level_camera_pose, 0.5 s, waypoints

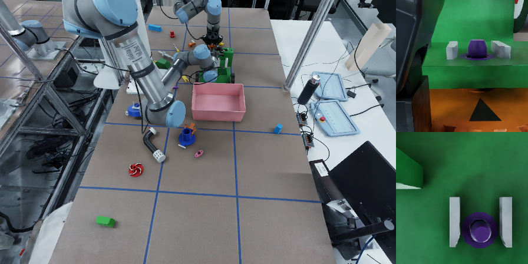R 89 742 1192, 7 1 100, -100 -1 7, 53. L 94 798 1259, 2 96 27, -100 0 8, 14. Camera 1012, 0 82 57, 100 0 0
R522686548507501600400499507053 L523699565502596527400500508014

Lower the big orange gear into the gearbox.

R522686548507501600400499507013 L523699563503596527400501508000
